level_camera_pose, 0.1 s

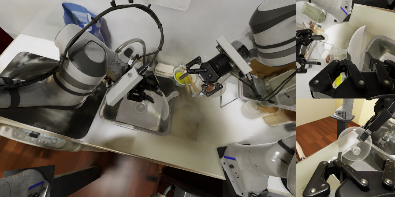R 172 444 236, -78 48 -42, -51 -7 86, 80. L 61 477 208, 75 62 -22, -65 66 -37, 40. Camera 885, 6 92 39, 100 -6 0
R543611309422548458449493586080 L515619302575562478435566463040

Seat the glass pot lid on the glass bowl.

R544612310423548459450495587080 L515619302575562478435566463002
